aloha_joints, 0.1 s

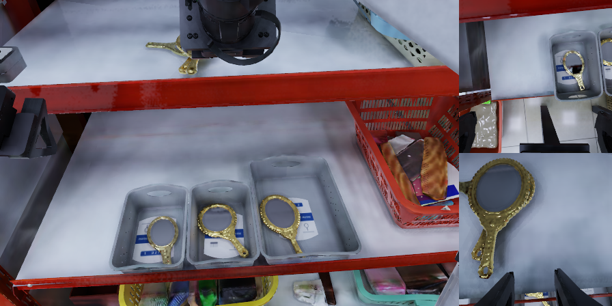R joints 50 98 120 -74 31 35, 322 15 396, 74 7 -67, 7 -100 -2, 30. L joints 22 61 84 -86 10 20, 197 279 324, 48 1 -88, 0 -100 -1, 90. Camera -81 -11 566, 74 5 -67, 5 -100 -3
[0.381, 1.061, 1.462, -1.505, 0.167, 0.348, 1.00, 0.867, 1.709, 2.095, -1.288, 0.545, 0.606, 0.34]

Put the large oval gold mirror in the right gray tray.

[0.381, 1.061, 1.462, -1.505, 0.167, 0.348, 1.00, 0.939, 1.929, 2.367, -1.384, 0.654, 0.705, 0.33]
